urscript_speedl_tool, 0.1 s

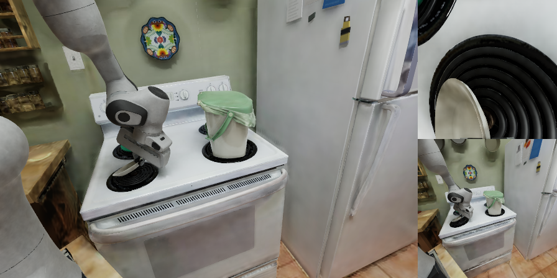R -292 374 651, -46 88 10, 82 47 -32, 6. Camera 438, -4 43 90, 100 9 0

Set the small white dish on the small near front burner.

speedl(in_tool([-0.015, 0.023, -0.014, 0.06, 0.05, -0.07]), a=5)
rq_move(255)
